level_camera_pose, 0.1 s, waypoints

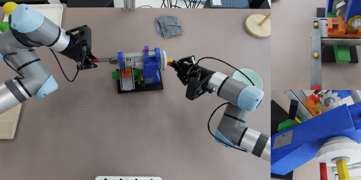R 166 636 348, -65 41 64, -5 -87 50, 13. L -166 653 363, 43 90 6, 11 1 -99, 32. Camera 774, 1 94 34, 100 -1 0
R542659337435541564495413550013 L459663341543590506511501401032

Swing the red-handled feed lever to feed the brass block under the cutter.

R542659336435541564495414550000 L458663341543590505510501400032
